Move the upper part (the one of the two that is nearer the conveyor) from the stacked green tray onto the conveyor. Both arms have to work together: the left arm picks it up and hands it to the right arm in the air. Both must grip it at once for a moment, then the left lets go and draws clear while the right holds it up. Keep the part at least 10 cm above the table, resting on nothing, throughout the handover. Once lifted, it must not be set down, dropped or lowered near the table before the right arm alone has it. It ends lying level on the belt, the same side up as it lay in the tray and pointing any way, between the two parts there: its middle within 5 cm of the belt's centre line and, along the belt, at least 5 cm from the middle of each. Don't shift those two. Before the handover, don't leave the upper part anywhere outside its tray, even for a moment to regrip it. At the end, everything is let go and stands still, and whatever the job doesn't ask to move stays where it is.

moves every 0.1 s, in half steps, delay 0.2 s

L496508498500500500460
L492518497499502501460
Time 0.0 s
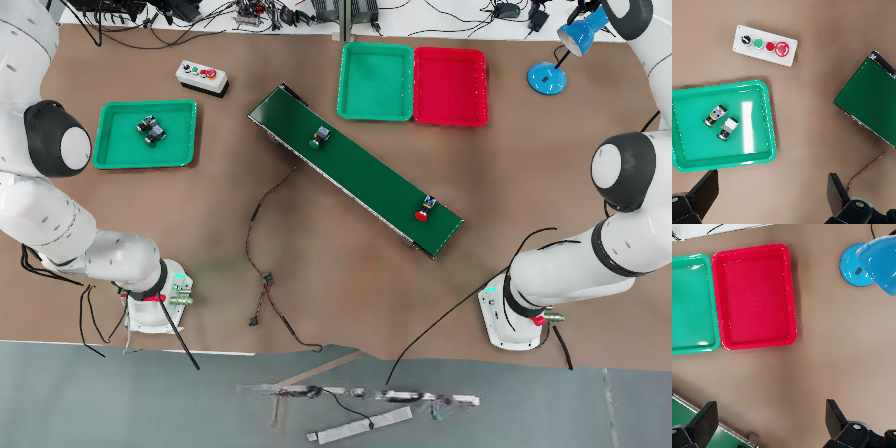C570 R624684445492600505598509484088e628639325 L384693454501600498599499490088e368641338

L480540496497506500460
L473554494496508501467
L468564494494508500476
L469564493494510500485
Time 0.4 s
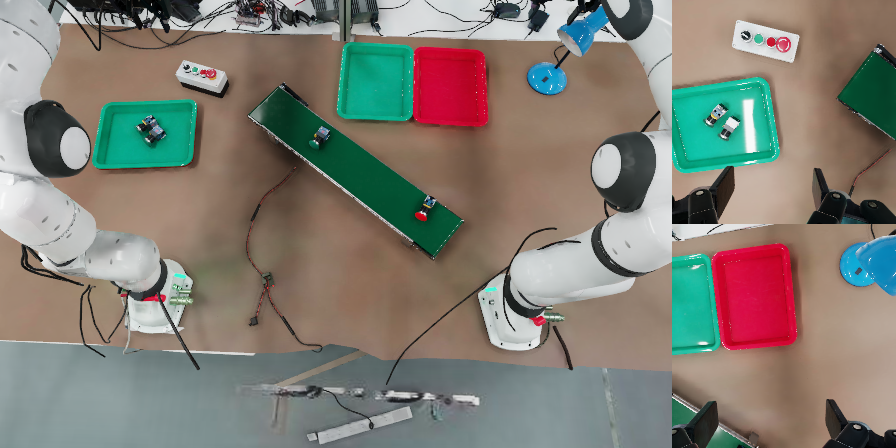C570 R624684445492600505598509484088e628639325 L382698453500600495599499487062e368641338

L469562493493512501495
L469564493494514503500
L471564494493514504500
L471564494491514502500
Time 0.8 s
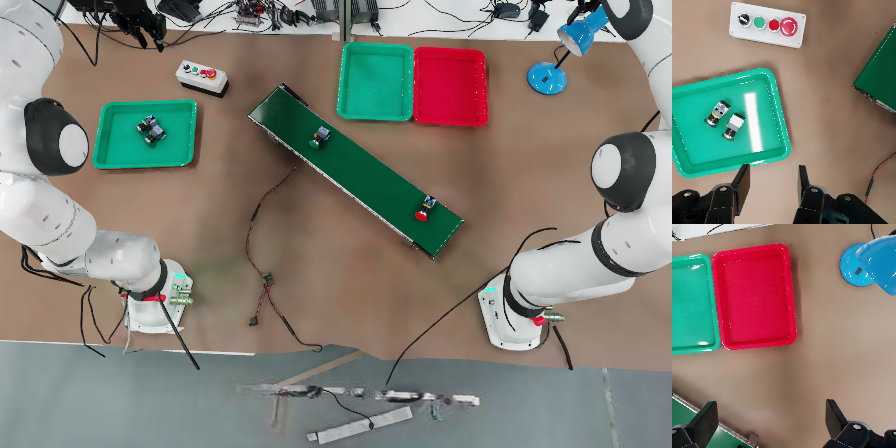C570 R624684445492600505598509484088e628639325 L375712451499600490598499479042e367641339

L466564496490514504500
L468564497491514502500
L469562493493516504500
L469562493493516504500
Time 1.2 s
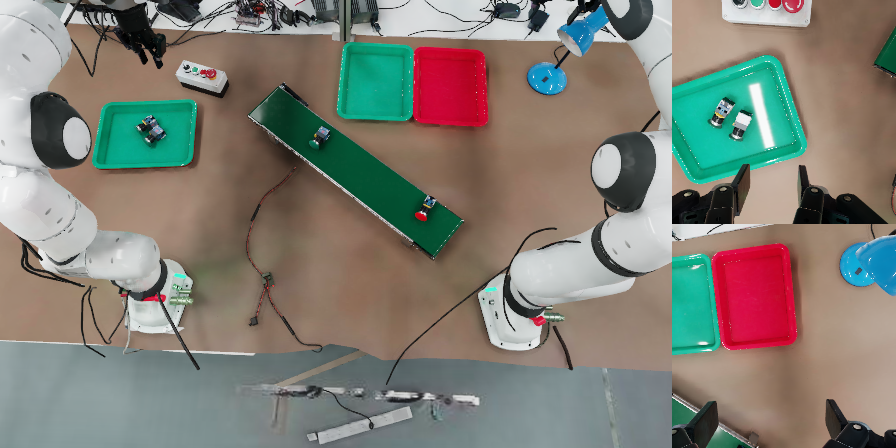C570 R624684445492600505598509484088e628639325 L369725450496599483595499470042e367642342

L468564494491516505500
L468566497490516504500
L468564497491516505500
L468562494491516505500
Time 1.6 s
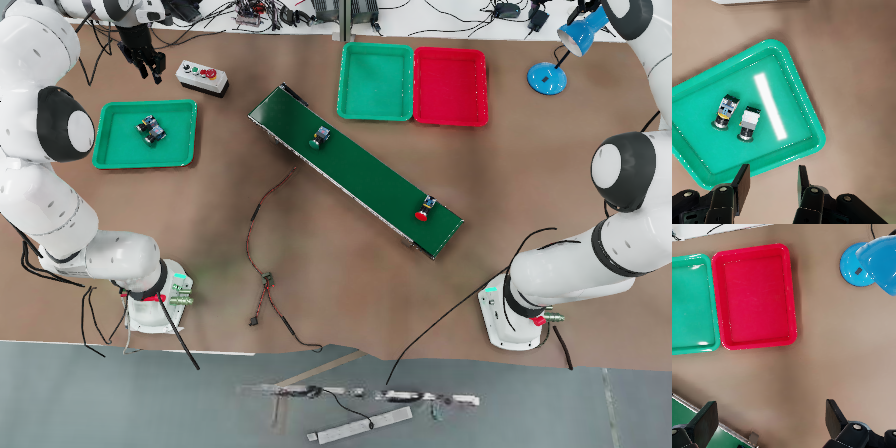C570 R624684445492600505598509484088e628639325 L362739448491597478591499459042e366644347

L469562493491516505500
L468562494491514505500
L468564497494514505500
L469564496494514505500
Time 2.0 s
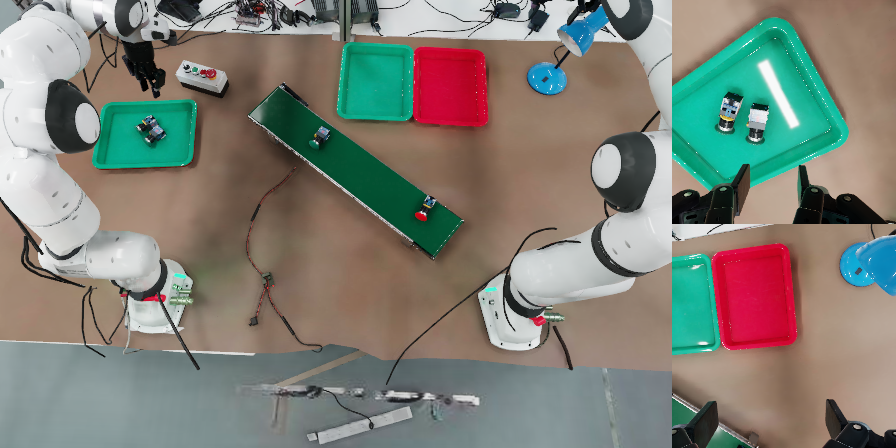C570 R624684445492600505598509484088e628639325 L356752446484595472586499449042e366647352

L468564494494514505500
L466564496494512505500
L470558497496510504500
L475548496497508503500
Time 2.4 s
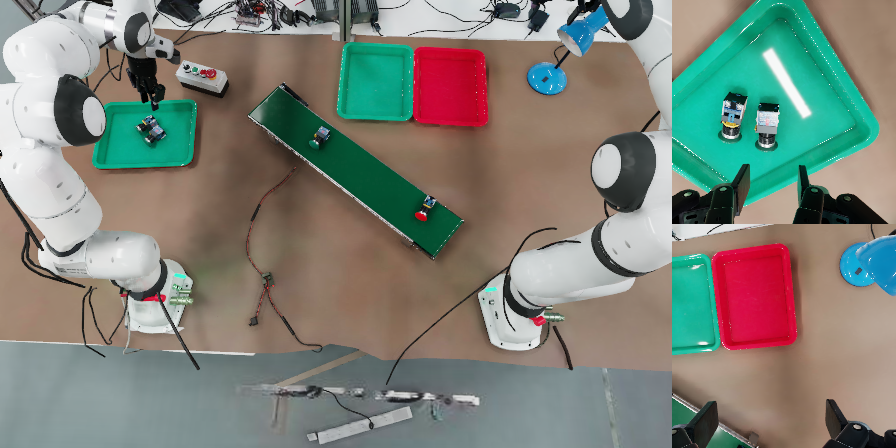C570 R624684445492600505598509484088e628639325 L350765445478592469580499441042e366650357

L480536496498506504500
L489518499
L492516500
L490518501
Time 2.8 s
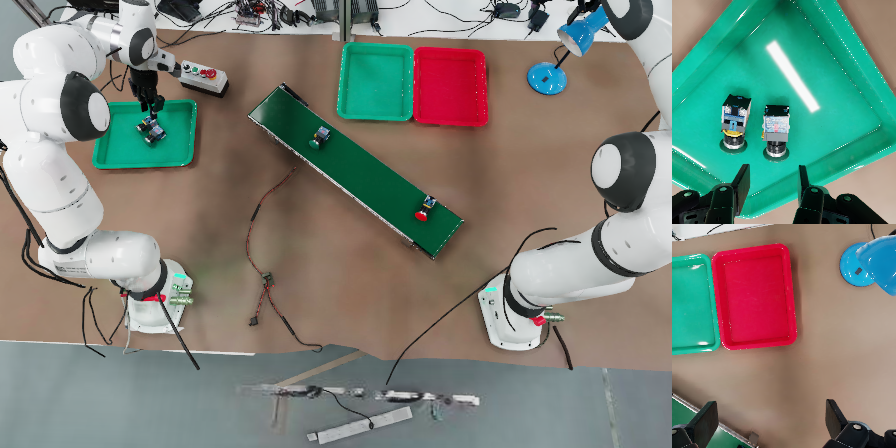C570 R624684445492600505598509484088e628639325 L345774444474591468577500437042e365653361

L489522499500502500500
L492520500
L494512500
L492512500
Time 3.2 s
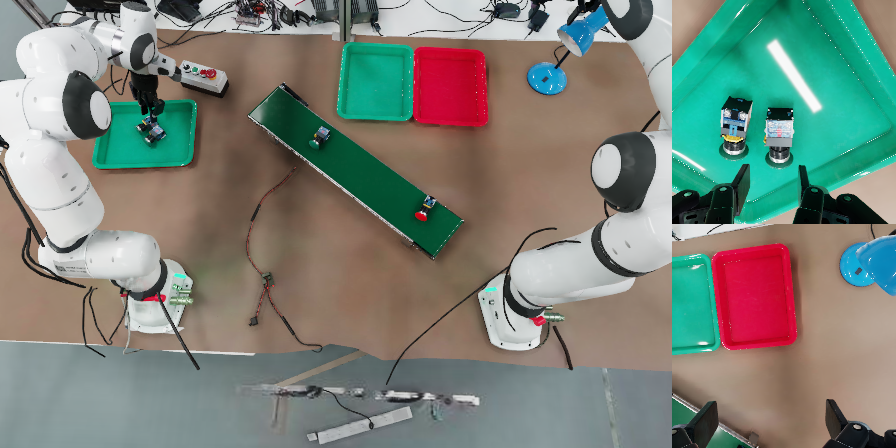C570 R624684445492600505598509484088e628639325 L343778444473591468577500436042e365654363

L492514500499502501500
L492514500
L496508501
L497502503
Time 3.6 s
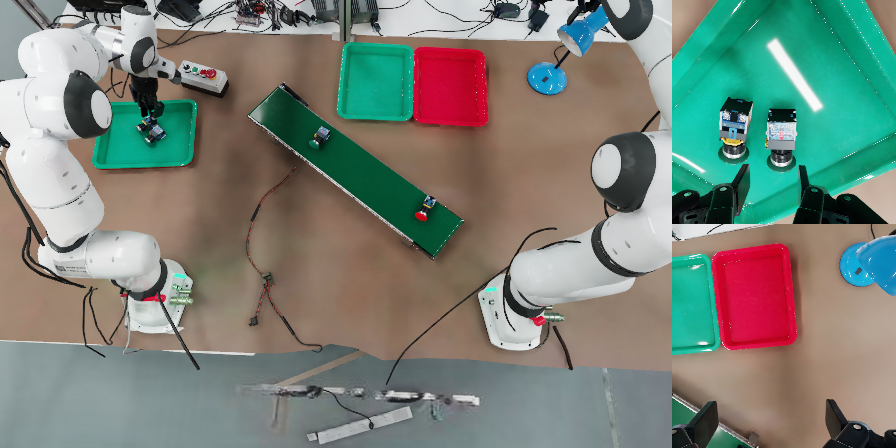C570 R624684445492600505598509484088e628639325 L342781443473591467576500435042e364655364

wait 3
L501508501
L504516499
L509536498
L513548496
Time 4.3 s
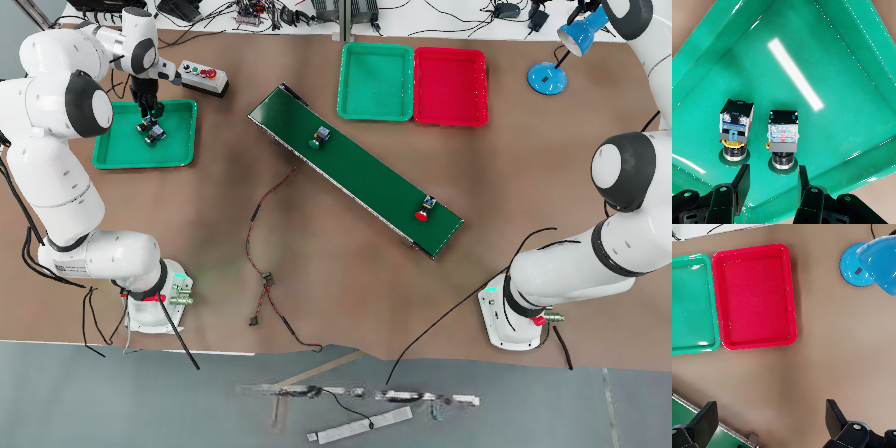C570 R624684445492600505598509484088e628639325 L342782443473591467576500435042e364656364

L509534498
L503528500
L499522501
L500530500
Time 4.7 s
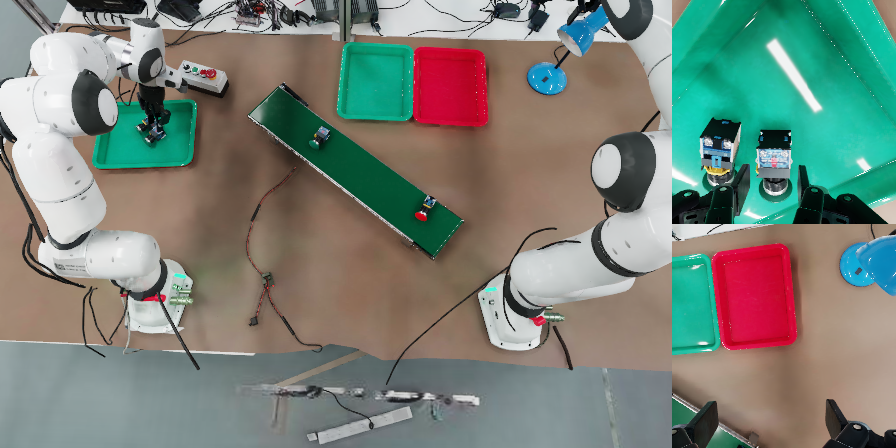C570 R624684445492600505598509484088e628639325 L343790443473590467576500435042e365658368

L500528500
L501518501
L500514500
L500510500
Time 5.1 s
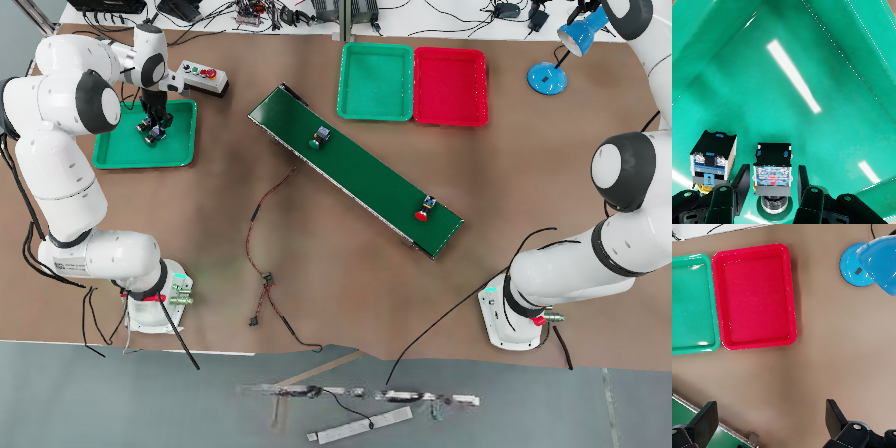C570 R624684445492600505598509484088e628639325 L343795443473591467576500435042e365660369

L499510501
L499510501
L500512500
L501510501
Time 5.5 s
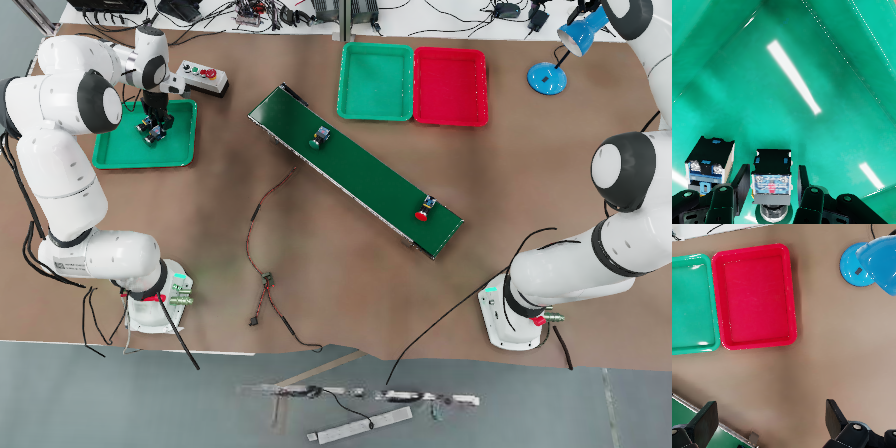C570 R624684445492600505598509484088e628639325 L343797443473591467576500435042e365661370

L501508501
L501506501500502500460
L500504500500502500460
L500500500500500500462
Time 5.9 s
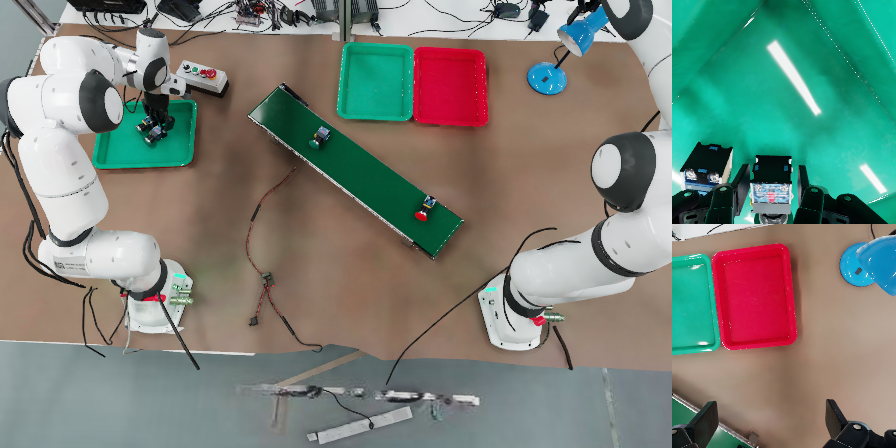C570 R624684445492600505598509484088e628639325 L343799443473591468576500435040e365662371

L500500500500500500469
L500500500500500500469
L500500500500500500469
L500490500
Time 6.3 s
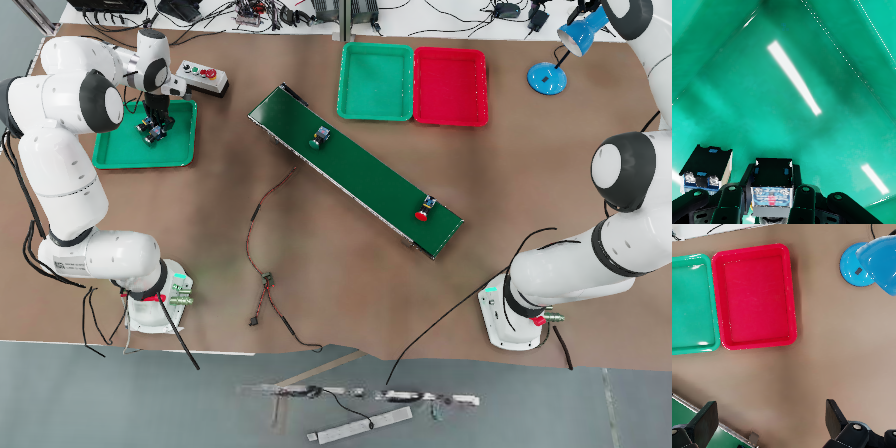C570 R624684445492600505598509484088e628639325 L343799443472591468576500435032e365662371

L500478500
L501454499
L503438497
L516432491500496500490
L529436487500492500490
R489504497500498500468 L546448482500486500490
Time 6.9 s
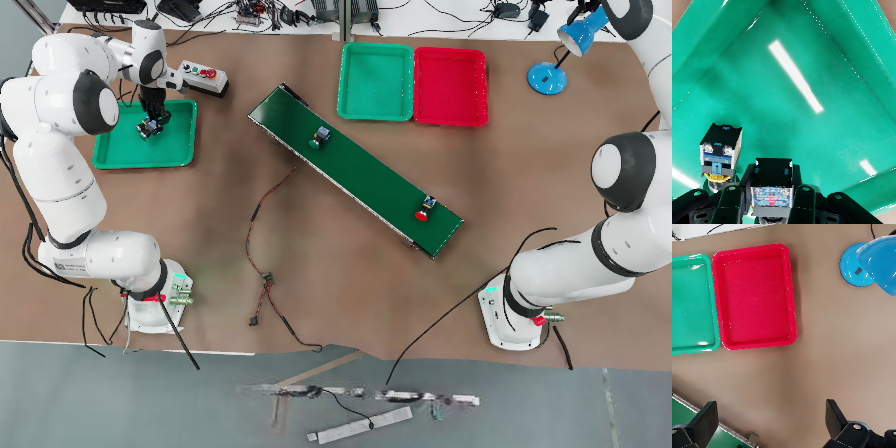C570 R624684445492600505598509484088e628639325 L344790443472591468576500435032e365658367

R479510492500496500468 L556456481500482500490
R455520484501490499471 L559462479499478499490
R443526479504486499481 L559462479499476499490
R436528474506484497492 L559462479499476499490
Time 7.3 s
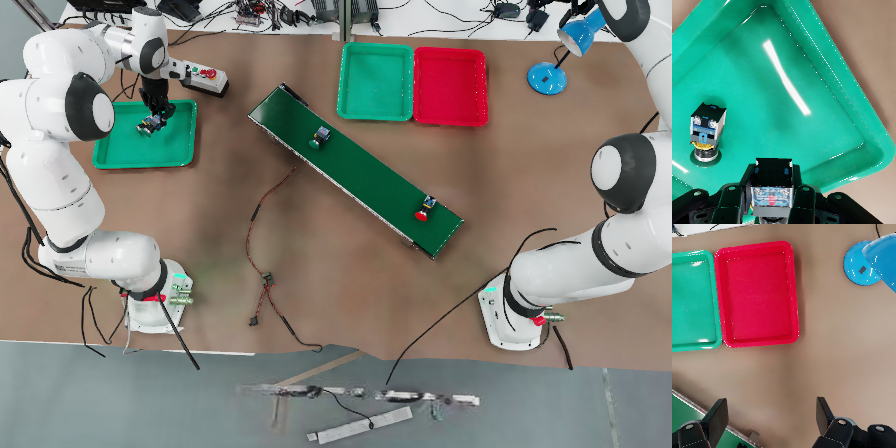C570 R620685444492600505599509486070e628639323 L353779440476591466582500443032e367653362

R442528475506482497500 L560462480499474501490
R443528476504480499500 L565464479499472501490
R440530479504480499500 L563466480500472500490
R440530479504480499500 L563468478499470499490
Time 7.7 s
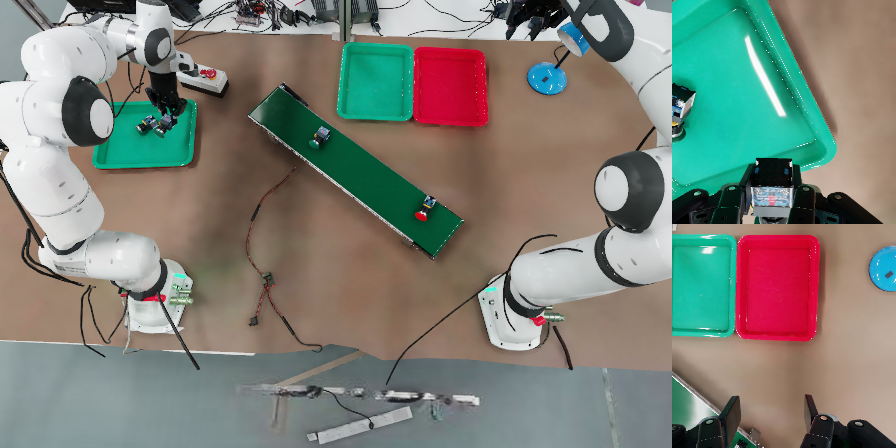C570 R607690439492599507600508499056e627637317 L365772436483591461591500460032e369651358

R439528477506478500500 L563470478499468499490
R440528476506476500500 L566474478500468500490
R440528476506474500500 L568474479500468500490
R437530476507474499500 L569478475500466500490
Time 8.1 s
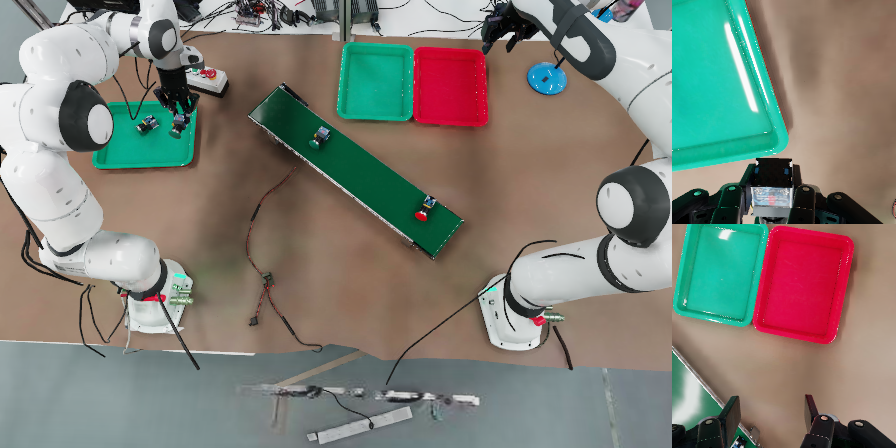C570 R595696435492599509599507516056e626637312 L378766432492591458598500481032e370649355

R437528476507474502500 L568480476499464499490
R437528476507474502500 L568484476500464500490
R440528479507472502500 L569486478500464500490
R439528477507472502500 L570488476501464499490
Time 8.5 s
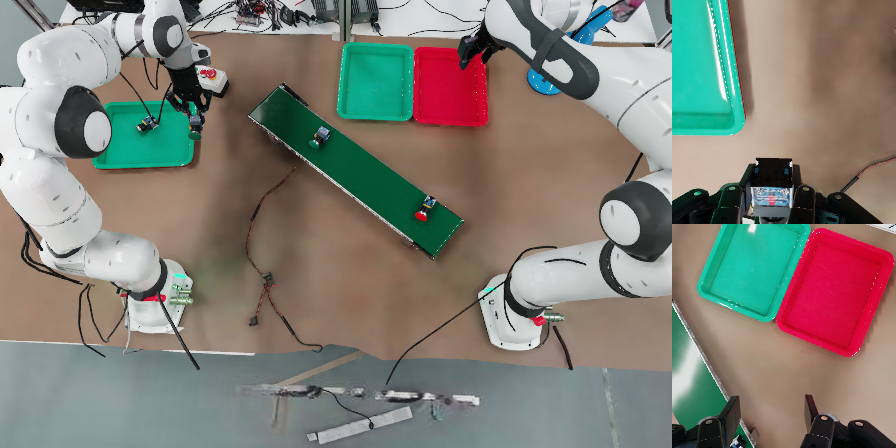C570 R582702430490599511594506535056e625636308 L392761428502591458600500507032e372646351

R437528476506472503500 L570490476501464499490
R440526476506472503500 L568492476500464500490
R439528477507470502500 L570492476500464500490
R439528477507470502500 L572494478500462500490
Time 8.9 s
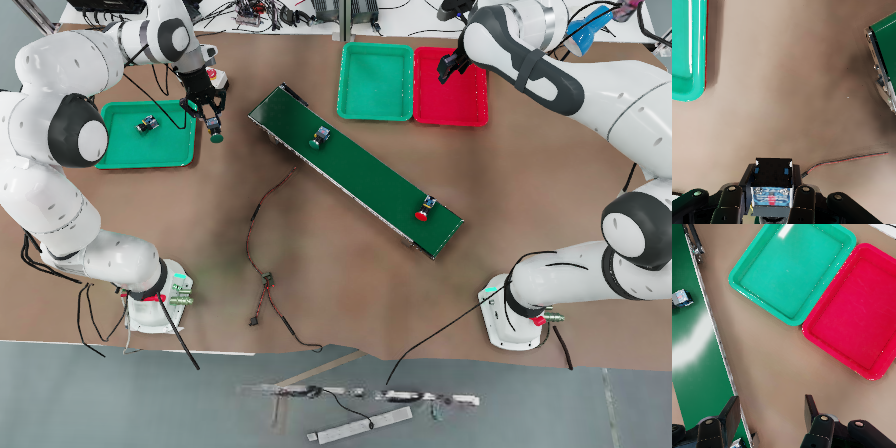C570 R569708425486598513584505554056e624636305 L406759424513591460595500533032e373644346

R437528476506472503500 L570494476501462499490
R439526477504472504500 L570494476501464499490
R437528479505472506500 L570494476501464499490
R434528478505472506500 L572494478500464500490
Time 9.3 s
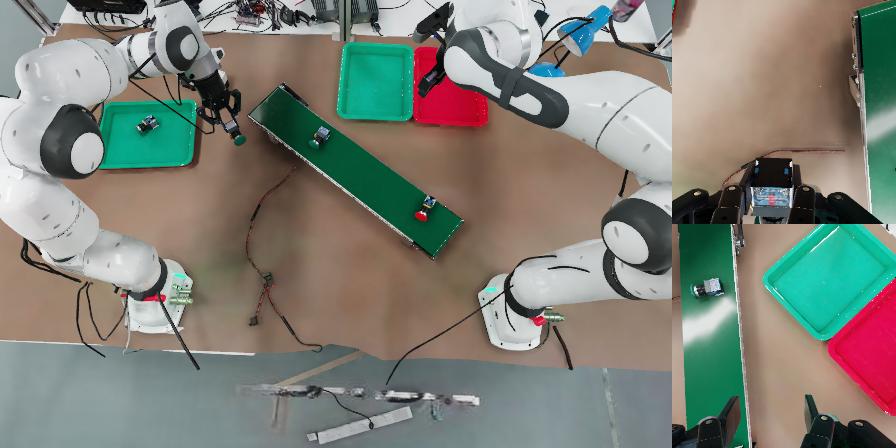C570 R556713420482597513570503571056e623636305 L421757420524591465582501557032e374642340

R436528477506472503500 L569494478500464500490
R436528477504472504500 L569494478500466500490
R437528479504474504500 L569494478501466499490
R439530480504476504500 L569494478501468499490
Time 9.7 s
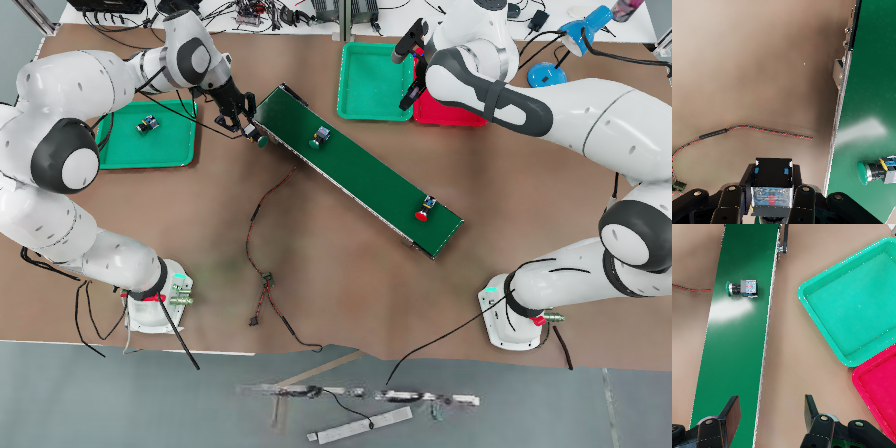C570 R543719415476596512554502584056e622636306 L435756415532591472565501576032e375640335

R437528479504476504500 L569494478501468499490
R436528477503476506500 L569492478500470500490
R437528479503476506500 L570492479500472500490
R436526477503478506500 L569494478500472500490
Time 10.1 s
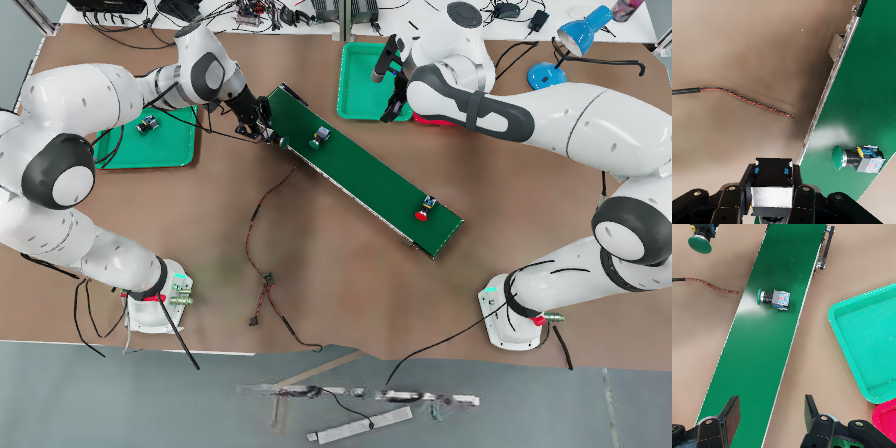C570 R530725411471595510537501593056e619637310 L450755411537591481545500589032e376639330

R434526478501480504500 L568494479501472499490
R436526477501482504500 L569494478501476499490
R436526480501482504500 L569492478500478500490
R441524480501486504500 L562494482500480500490
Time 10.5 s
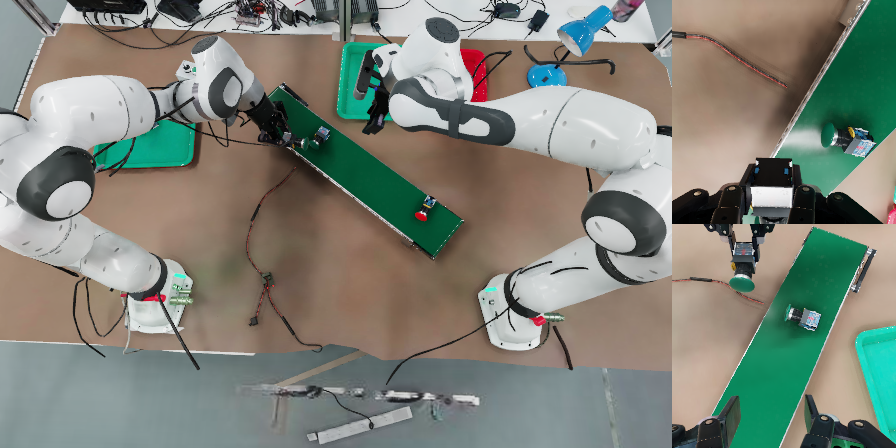C570 R517730406467594507522501597056e615638314 L464754407541591489527500596032e378638327

R450520483501490501500 L553496487500484500490
R460516488501492501500 L542498489500488500490
R478508493 L523498495
R483508496 L519498497
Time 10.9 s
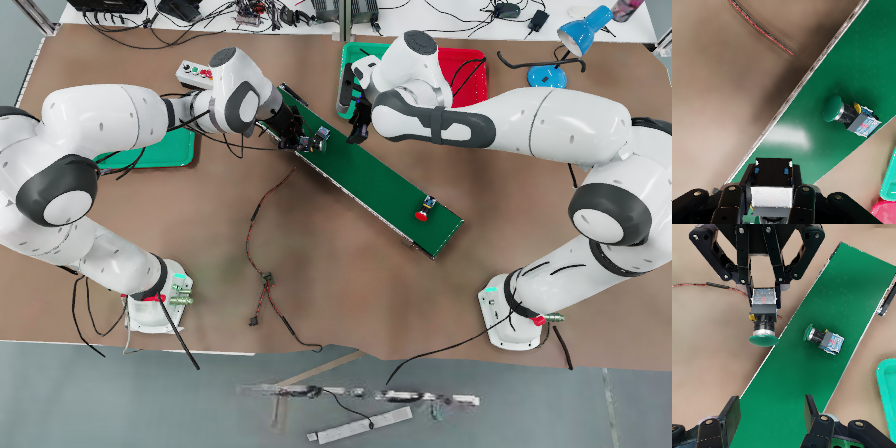C570 R506735402465594504513500599056e611639319 L476752403542591494514500599032e380639326

R482506495 L519498497
R478510493 L524498494500498500490
R480508496 L522500494
R487506498 L516500497
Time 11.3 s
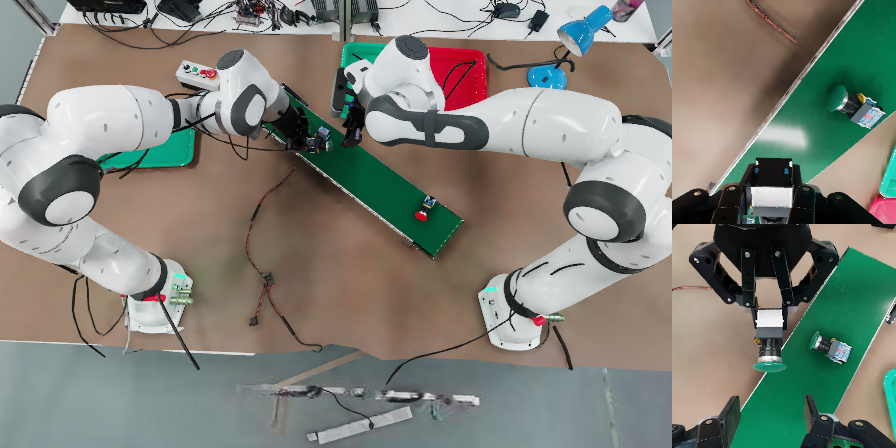C570 R502737400464593504512501599056e610640320 L480752402542591495512500599032e381639327

R486504497 L516498497
R485506495 L517498498500498500490
R483506496 L516498497
R490504498 L510500499
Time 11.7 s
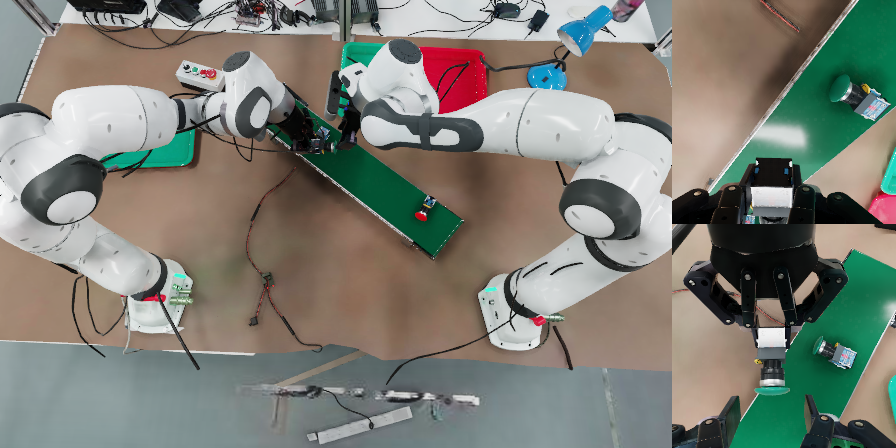C570 R500738399464593504512500599056e608641321 L483752401542591495512500599032e382639328

L504500499
hold
hold
hold
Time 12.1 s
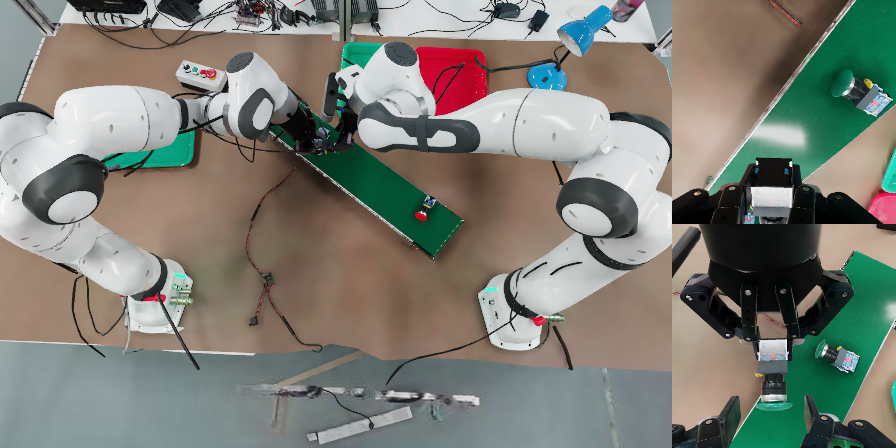C570 R498739399464593504512500599056e607641323 L485752400542591495511500599032e382640328

R492520500
R485536498500498500500
R483538499
R487528501
R493518501
R489520499
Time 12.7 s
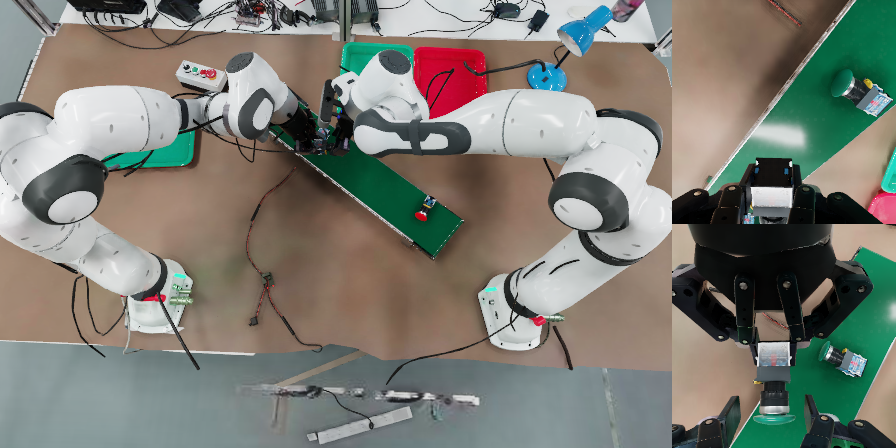C570 R496745399465593504511500599056e605643325 L485752400542591495511500599032e382640328

R492516500
R493510501
R496510501
R493514501
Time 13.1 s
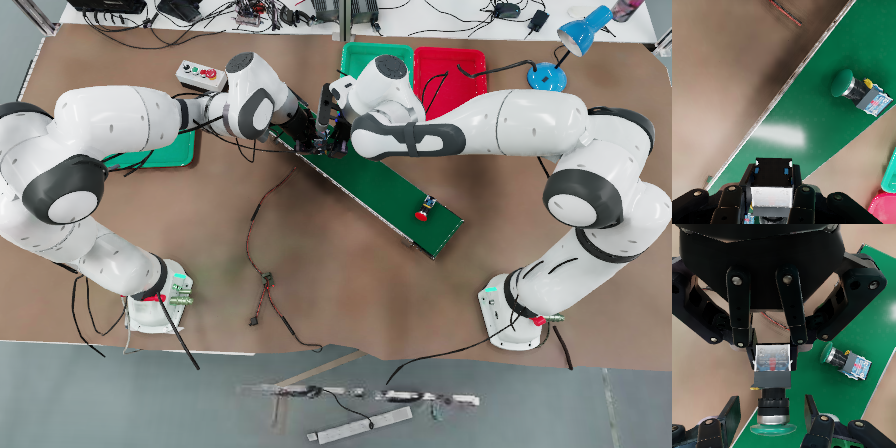C570 R494748399464593504511500599056e604644327 L485752400542591495511500599032e382640328

R492514500
R492512500
R497506500500500500460
R499504501500500500460
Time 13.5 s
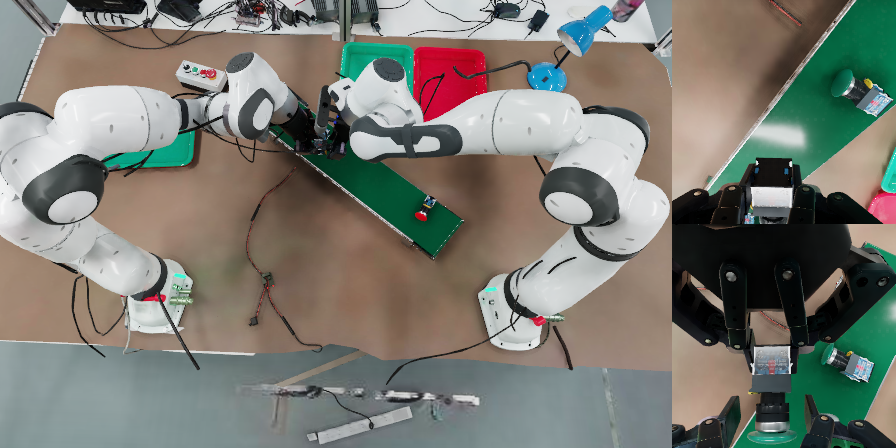C570 R493751399465593504511500599056e603645328 L485752400542591495511500599032e382640328

R499500501500500500460
R500500500500500500460
R500502500500500500467
R499502499500500500469
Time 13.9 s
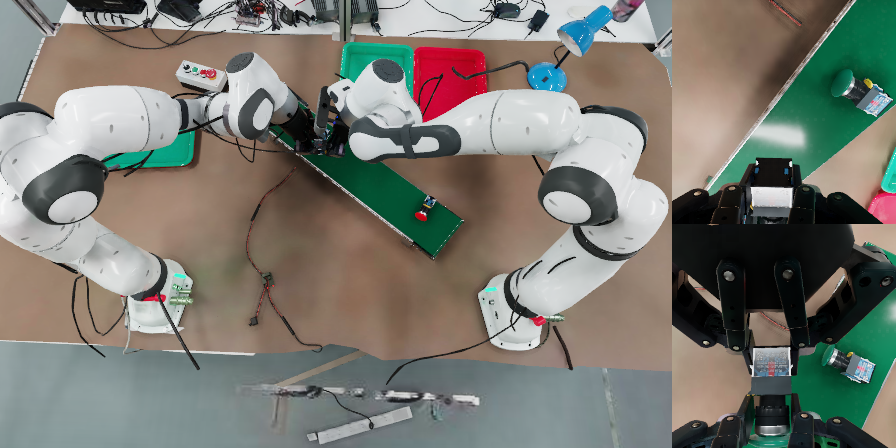C570 R493751399464593504511500599032e603645329 L485752400542591495511500599032e382640328

R499502499500498500469
R499502499500500500469
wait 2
L501498501500500500523
L501498501500500500523
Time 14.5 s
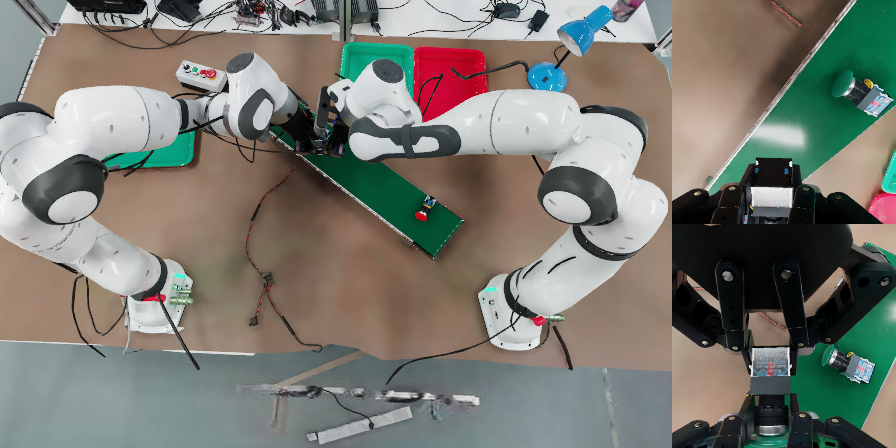C570 R493751399464593504511500599031e603645329 L485752400542591495511500599032e382640328

L499492501500500500523
L493490498499500501515
R501496504 L480468499499500501506
R501496501 L473446500
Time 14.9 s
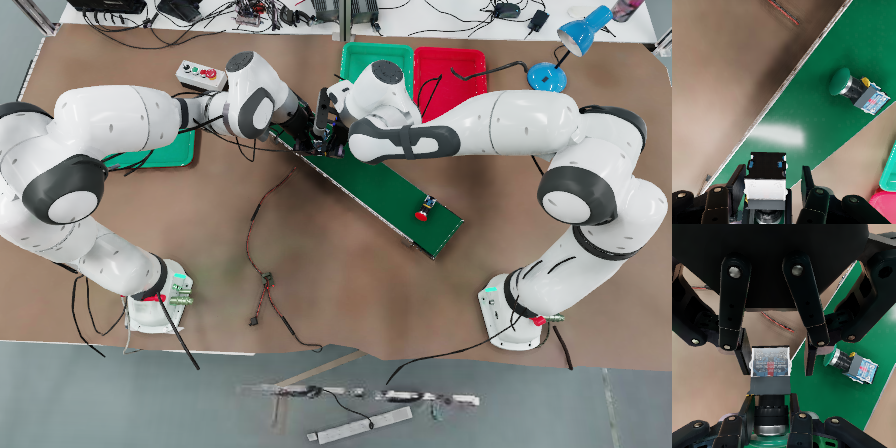C570 R493752398464593503511500599031e602645329 L485751401542591496511500599052e382639327

L466432501
L466436498
L467440500
L467438500
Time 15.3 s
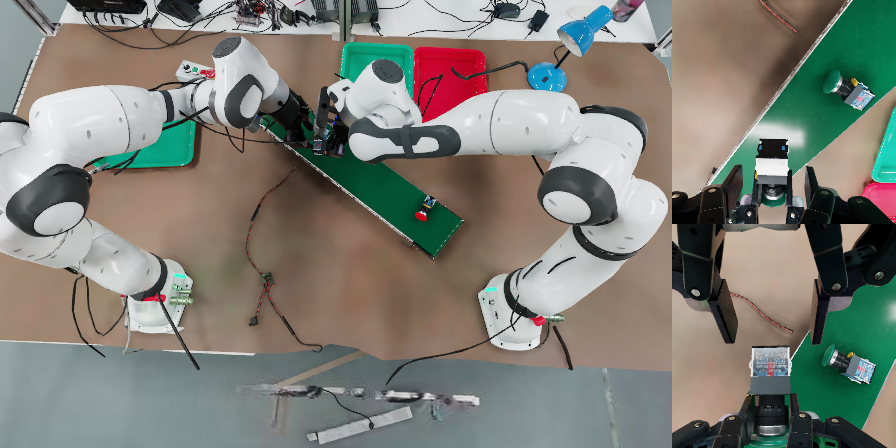C570 R493751399464593504511500599031e603645329 L480740401542591496511500599054e378638321

R507504499 L467436500
R511508498 L467438500
R531522493500496500490 L470442500
R544532489 L472446499
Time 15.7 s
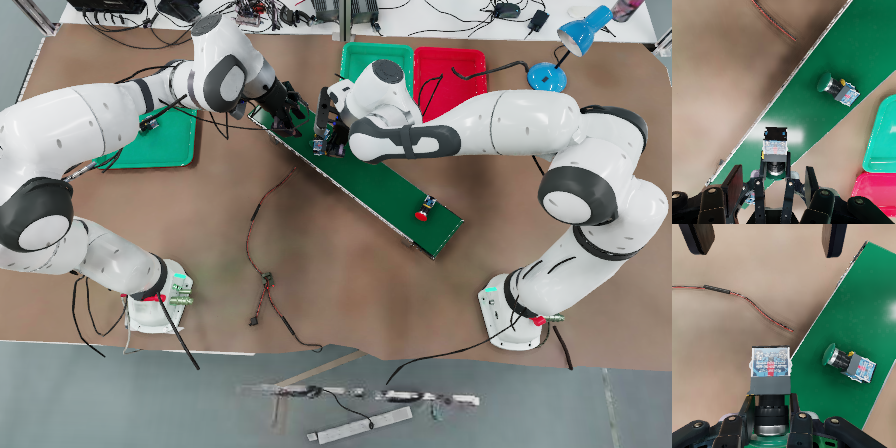C570 R494752399465594504511500599031e603645328 L474726402542591496511500599054e373636315

R557540486500494503490 L477458499
R556538484501494501490 L483470499
R555538483500494503490 L493488498
R554538486501494501490 L497498497
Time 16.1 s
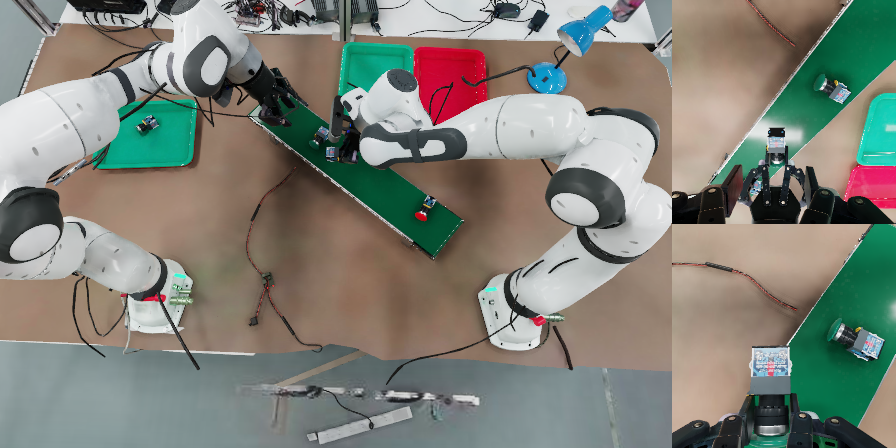C570 R503759397465594502508500600031e605643327 L469716403542591496511500599054e370636310

R556540487500492503490 L499504496
R557540486500492500490 L499502496
R552544485
R546544488501496501490
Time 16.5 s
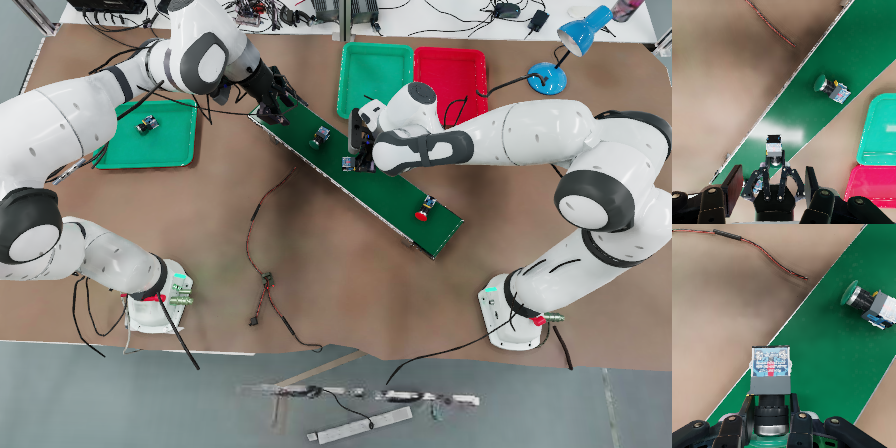C570 R515767394465594500502500600031e608642325 L468715402542591495511500599054e370636310

R526528493
R514528498
R504530499
R509538498
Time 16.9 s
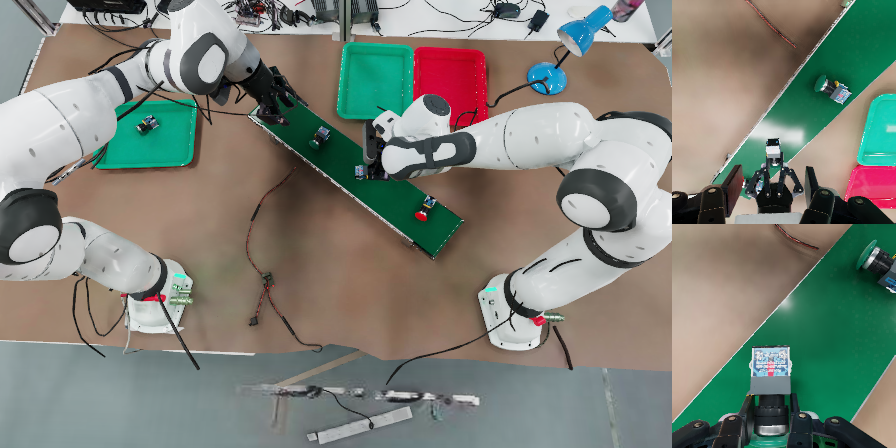C570 R524774391465594500500500600031e609642325 L468715402542591495511500599054e370636310

R508530500
R503514500
R500512500
R499514501
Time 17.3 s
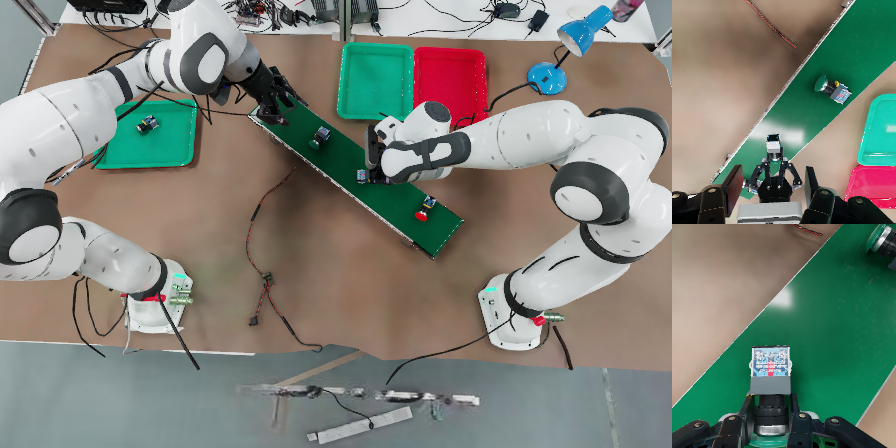C570 R525780391465594500500500600031e608643328 L468715402542591495511500599054e370636310

R499518501
R499518501
R499516501
R499512501
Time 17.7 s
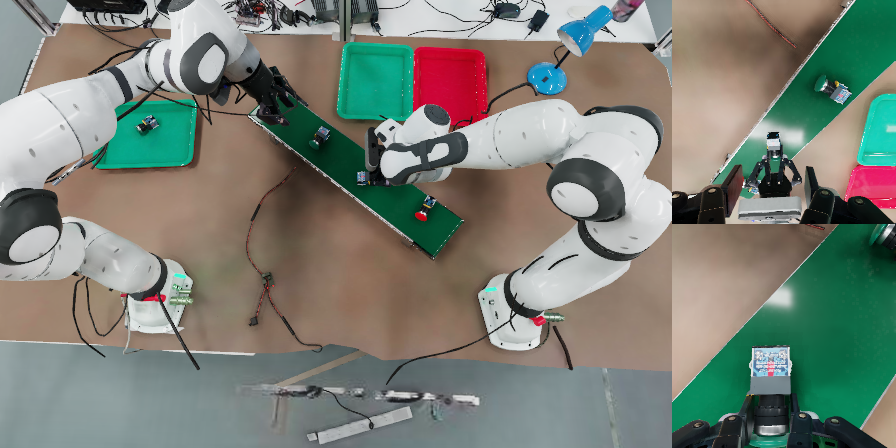C570 R525783391465594500500500600031e607644330 L468715402542591495511500599054e370636310

R499508501
R499508501
R499508501
R499508501
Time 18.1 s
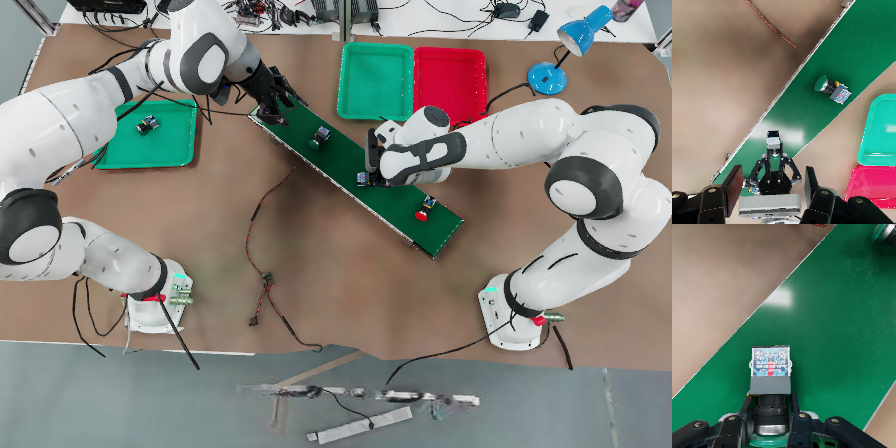C570 R525784391465594500500500600031e607644331 L468715402542591495511500599054e370636310

R499508501
R499508501
R499508501
R499508501
R499508501500500500523
R499508501500500500523
R500502503500500500523
R500494503501500501516
R503468500500500500506
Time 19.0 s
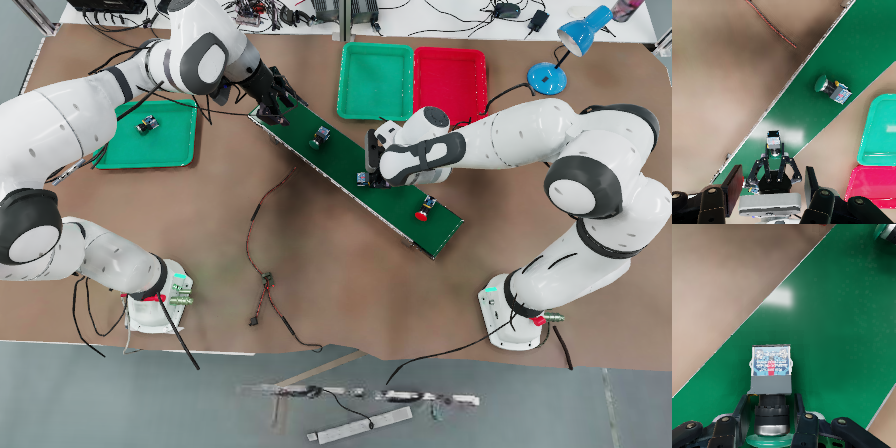C570 R525785391465594500500500600043e607644331 L468715402542591495511500599054e370636310

R509450498
R511422498
R514410498
R516412497
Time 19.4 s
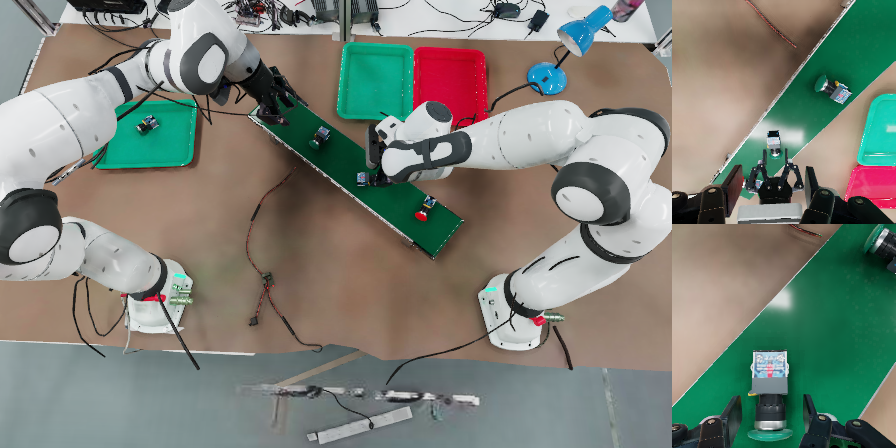C570 R526778391464593500500500600054e609642326 L468715402542591495511500599054e370636310

R516420497
R511448498
R507468499
R503490500
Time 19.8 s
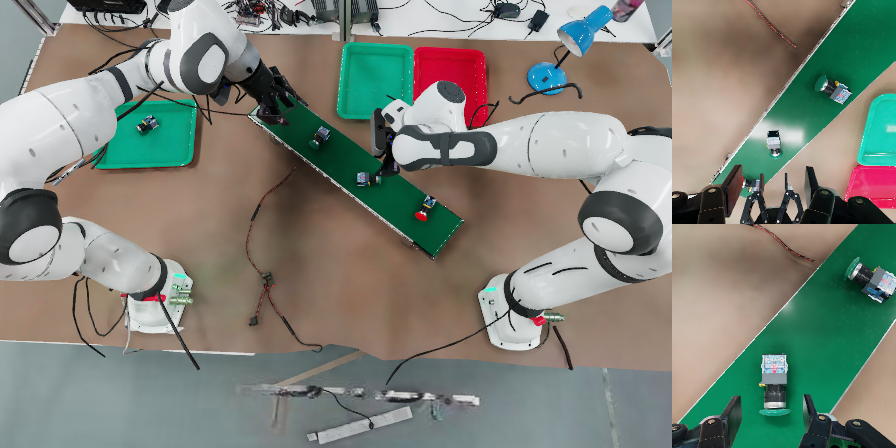C570 R528761391464593500500500600054e615638314 L468715402542591495511500599054e370636310

hold
hold
hold
hold
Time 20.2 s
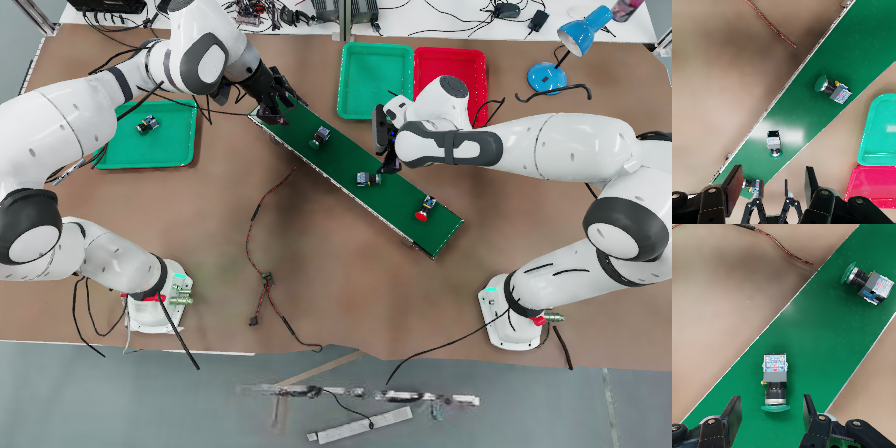C570 R528758391464593500500500600054e616637312 L468715402542591495511500599054e370636310

hold
hold
hold
hold
